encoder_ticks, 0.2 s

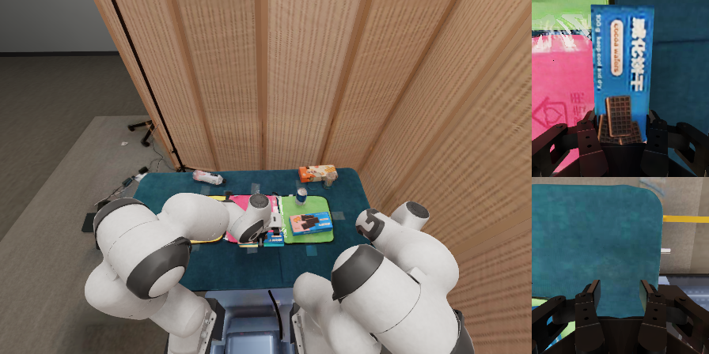R joints -27 -21 -21 -161 -12 141 3, 246 -512 168, -1 1 -100, -100 -6 0, 44. L joints -26 -3 -15 -156 -2 153 1, 303 -17 111, 0 0 -100, -100 -6 0, 46. Camera -116 -47 1087, 63 1 -78, 3 -100 0
1741,1809,1807,213,1917,3648,2082,44,1750,2015,1874,277,2028,3788,2063,46

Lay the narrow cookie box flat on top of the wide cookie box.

1741,1809,1807,213,1917,3648,2082,45,1750,2019,1873,279,2030,3790,2059,47
